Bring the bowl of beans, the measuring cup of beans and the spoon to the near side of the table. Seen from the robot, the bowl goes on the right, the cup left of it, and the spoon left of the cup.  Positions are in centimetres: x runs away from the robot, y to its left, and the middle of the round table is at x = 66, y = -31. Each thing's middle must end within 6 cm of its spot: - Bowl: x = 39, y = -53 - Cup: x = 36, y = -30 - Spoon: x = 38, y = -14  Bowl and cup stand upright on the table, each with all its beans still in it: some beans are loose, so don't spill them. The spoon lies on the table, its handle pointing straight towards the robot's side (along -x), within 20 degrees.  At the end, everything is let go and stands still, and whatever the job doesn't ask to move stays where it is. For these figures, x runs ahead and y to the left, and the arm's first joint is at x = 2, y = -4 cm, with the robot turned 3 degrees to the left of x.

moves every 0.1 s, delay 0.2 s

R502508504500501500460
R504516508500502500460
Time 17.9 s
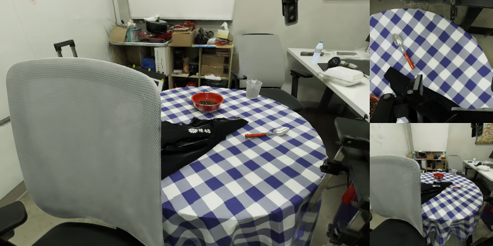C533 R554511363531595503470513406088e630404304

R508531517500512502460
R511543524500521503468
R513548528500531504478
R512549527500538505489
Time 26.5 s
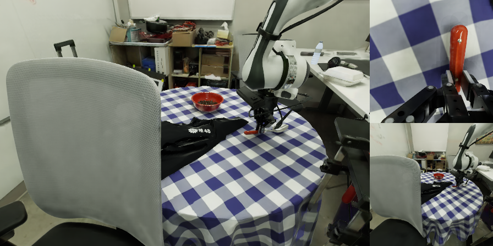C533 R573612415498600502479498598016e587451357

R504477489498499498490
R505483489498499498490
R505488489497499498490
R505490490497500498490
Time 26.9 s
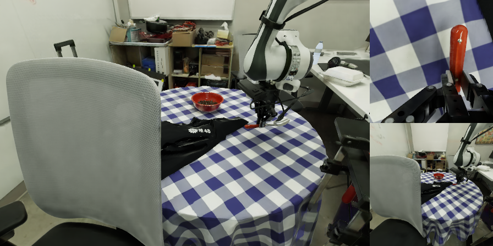C533 R573607415498600502479498598016e587447355

R505490491498500498490
R505490492498500498490
R503491492
R501493494
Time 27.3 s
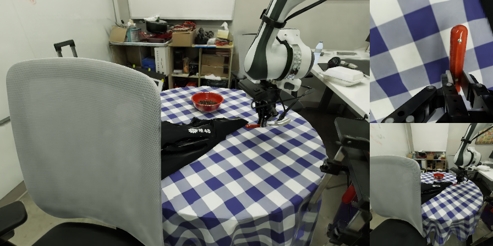C533 R574606414499600501478499598016e587445354

R501496497
hold
hold
R500502501
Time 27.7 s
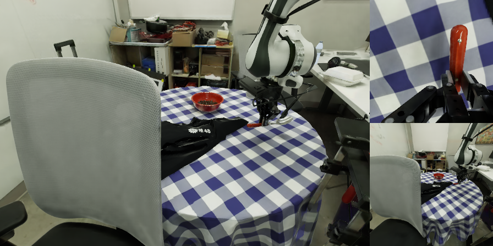C533 R574604412500600500478500598016e587444352

R499502501
R499502501
R499502501
R499502501
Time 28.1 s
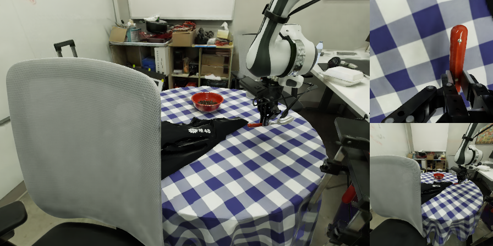C533 R575603412500600500478500598016e587443352

R499502501
R499502501
R499502501
R499502501
R499502501
R499502501
R499502501
R499502502
R499501502
R499501502
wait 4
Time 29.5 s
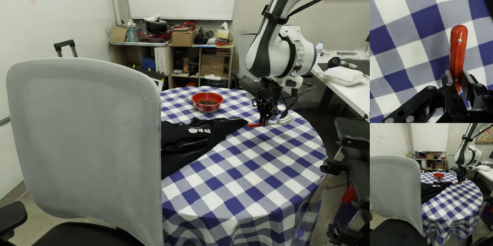C533 R574604412500600500478500598016e587444352

R499499492500497500490
R498499485500494500490
R498499475500481500490
R499497469500470500490
R501495466501462500490
R502491467501458501490
R503489469501456501490
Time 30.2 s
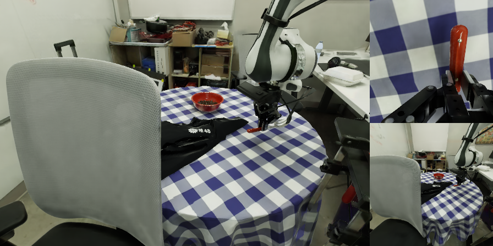C533 R572606406501600499461501592016e587444352

R503487470500455501490
R503487470500455501490
R503488470500455501490
R503489469501455501490
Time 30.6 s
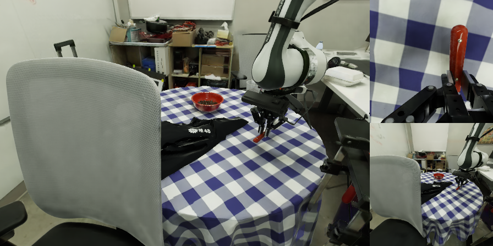C533 R571606398501600499426501567016e589442353

R503490469501455501490
R503491469501455501490
R503491470501455501490
R503492471500455501490
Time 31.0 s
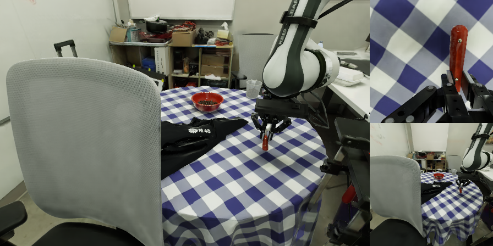C533 R570606390501600499404501528016e591440352

R504492471500455500490
R503493471501455500490
R503493472501455501490
R502495471501455501490
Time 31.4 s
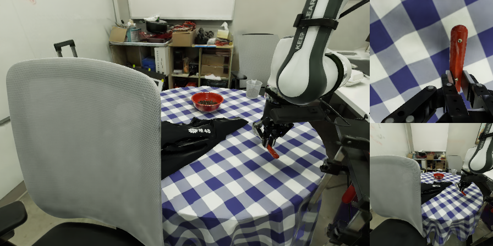C533 R569607381501600498401500484016e591439352

R502496471501455500490
R503498473502455500490
R503501474502455500490
R503508476502458500490
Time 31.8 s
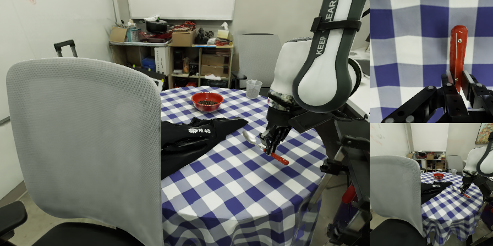C533 R568607371500600498421499438016e590439351

R504515477502462500490
R505519485502474500490
R505521492502483500490
R505517499502491500490
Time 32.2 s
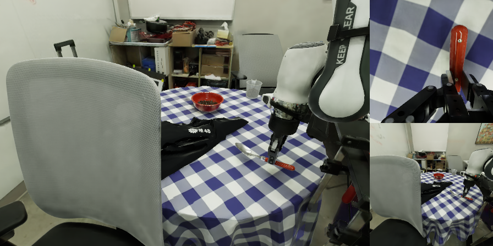C533 R567610365500600498446498416016e586441349

R504514504502494500490
R503510507502496500490
R503507507502496500490
R503504506502497500490
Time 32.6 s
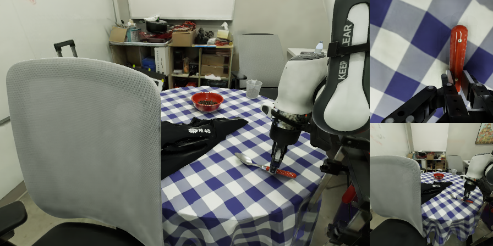C533 R568615362500600498453498412016e582446350

R503501506502497500490
R503501506502497500490
R503500506502497500490
R504500505502497500490
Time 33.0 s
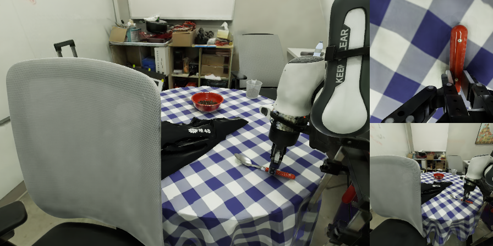C533 R568616362500600498454498411016e582448350

R503500504502498500490
R502500502
hold
hold
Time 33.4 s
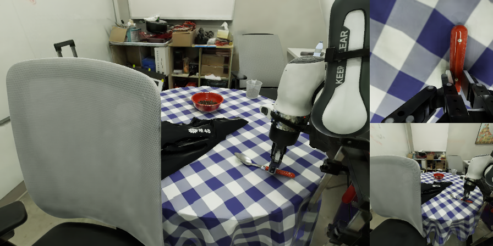C533 R568616363500600499455499411016e581448350

hold
hold
hold
hold
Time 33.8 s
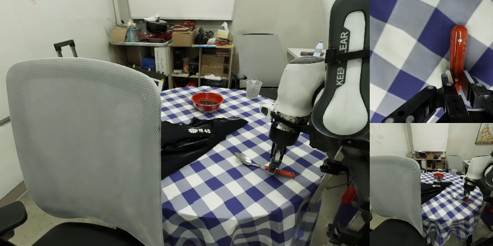C533 R568616364500600500456500410016e581448350

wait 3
R501500499500500500526
R501500499500500500526
R501500500500500500526
R499499501500500500517
R499499502500500500507
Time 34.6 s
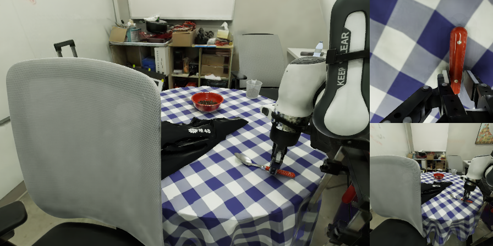C533 R569617363500600499456500410035e581448350

R498499502
R498499502
R498499502
R498499502
R499499501
hold
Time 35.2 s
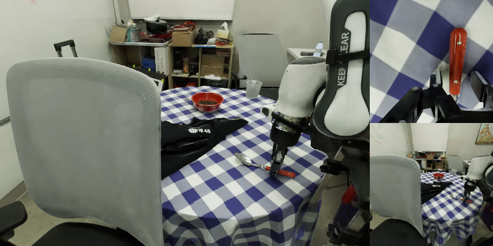C533 R569617363500600500456500410042e581448350

hold
R500491500
R500482500
R494472511501500499500
R489463520
R479462539504498497500
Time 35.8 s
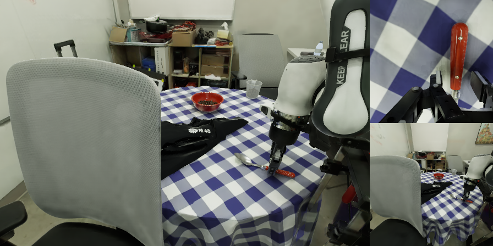C533 R568615364500600500456500410042e581447349

R470465555507496495500
R463472566511494494500
R458479570513493492500
R455486570513493492500
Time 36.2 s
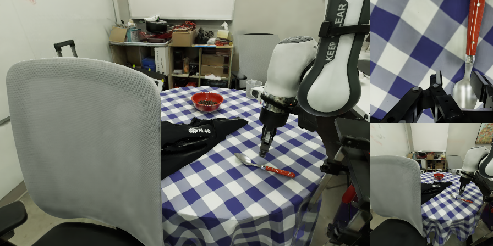C533 R560604379502600507458507409042e584439345

R454491571513493492500
R454497574514493492500
R456502577515493492500
R456504578515492492500
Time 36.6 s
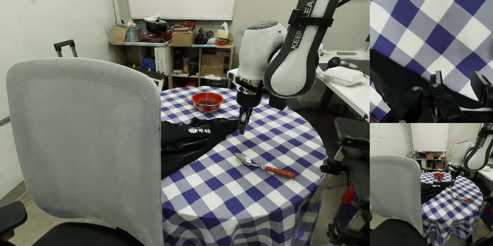C533 R546596400506598521465521409042e578440339

R454505579516492492500
R454505579516492493500
R453504579516492493500
R457505570513493494500
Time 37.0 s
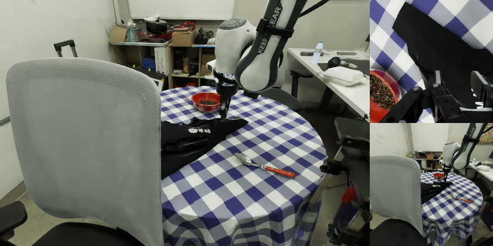C533 R534594420509594533472534410042e572448338

R461506562510494495500
R469508548507496496500
R477509538504497497500
R486509525502498497500
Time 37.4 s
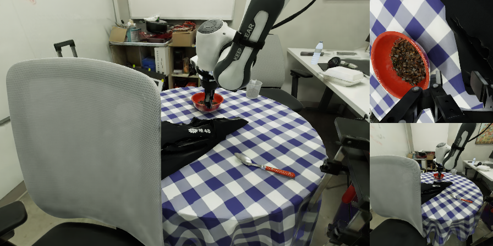C533 R523592439510589544478545414042e568459341

R491510514
R494510506
R495510501
R496509499
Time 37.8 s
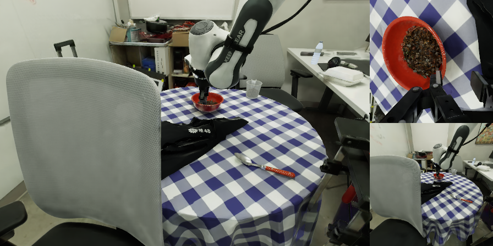C533 R519592447511587547480549415042e568465344

R497509498
R497508499
R499505500
R500503501
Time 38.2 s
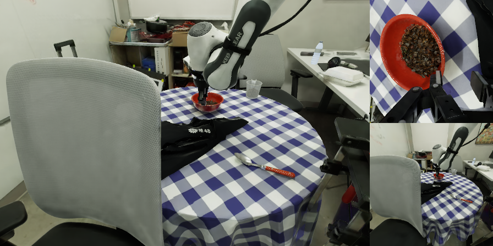C533 R518594446511588547481548414042e568466344

hold
hold
hold
hold
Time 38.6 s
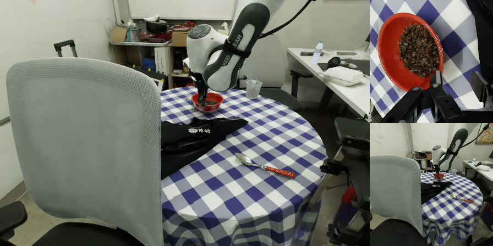C533 R518595447512588547481548414042e568467345

hold
hold
hold
hold
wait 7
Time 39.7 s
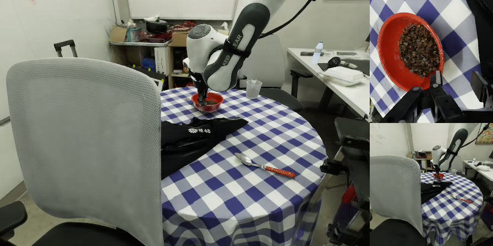C533 R518595447512588547481548414042e568468345

hold
R501502503
R502505507
R504512515
R505518522
R504526528
R503532530
R501532527
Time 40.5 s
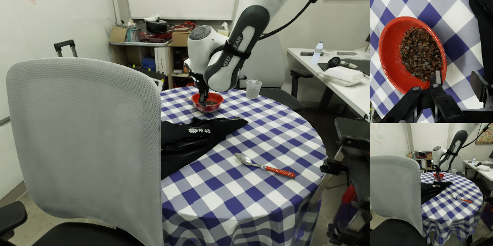C533 R520597450513588546479548415042e569471347

R498531524
R496526519
R494521515
R494516512
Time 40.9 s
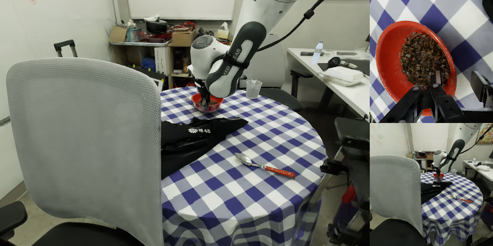C533 R522604455513588546479548415042e570478351

R494512510
R495509508
R495507506
R496506505
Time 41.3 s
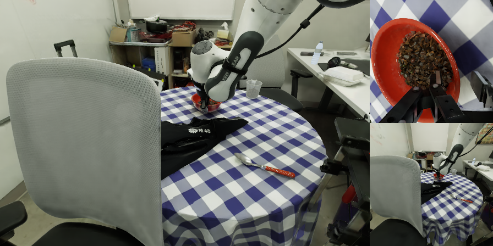C533 R522608457513587547479549415042e571483353

R496506504
R497505504
R498504502
R498503501
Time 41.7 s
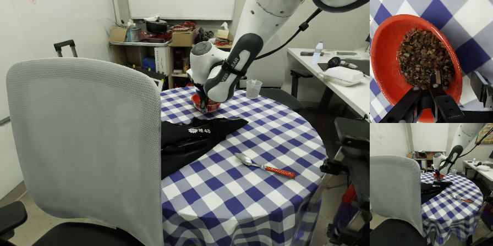C533 R521608458512587547481549415042e572484353

hold
hold
hold
hold
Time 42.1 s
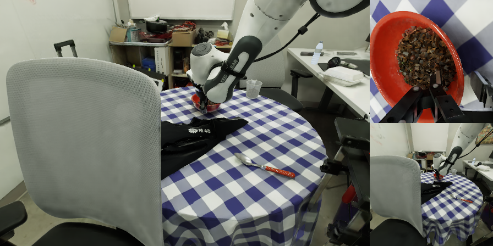C533 R521610459511588547481548414042e572486354

R501499499
R501499499
R501499499
R501499499
R501499499
R501499499
R501499499
R501499499
R501499499
R501499499
R501499499
R501499499
R501499499
R501499499
R501499499500500500460
R501498499501500500460
R500498499501500500461
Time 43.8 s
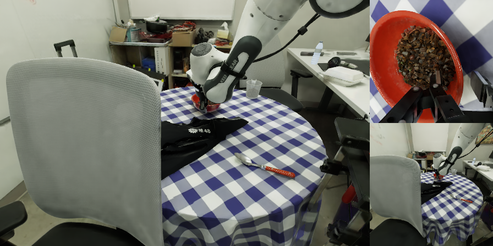C533 R521610459511588547481548414041e572486354

R500498500501500500471
R500498501501500501481
R501499502501500501492
R500499502501500501493
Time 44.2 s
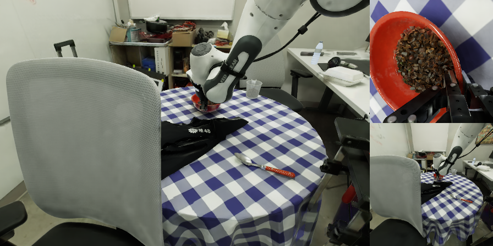C533 R521610458512588546481548414007e572486353

R500499502501500501493
R499499502501500501493
R499499502
R499499501
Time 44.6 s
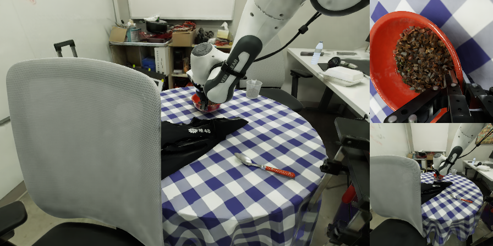C533 R521610458511588547481548414007e572485353

R498499501
hold
R499495501
R499491501
